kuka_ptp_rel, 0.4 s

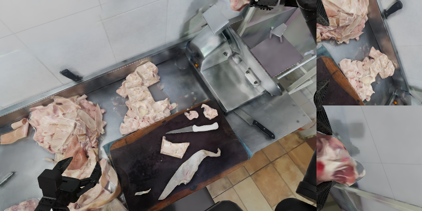R joints -113 -54 80 -61 -123 49 -62, 671 -515 514, 69 -44 -58, -54 -84 -1, 85. L joints -74 100 -79 -140 88 29 6, 419 237 246, 64 -45 -62, -57 -82 0, 95. Camera 227 33 964, 34 -16 -93, -43 -90 0

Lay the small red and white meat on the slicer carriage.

R: PTP_REL {A1 17.80, A2 0.96, A3 -21.77, A4 8.44, A5 15.96, A6 1.95, A7 0.07}
R: GRIP(44.4)
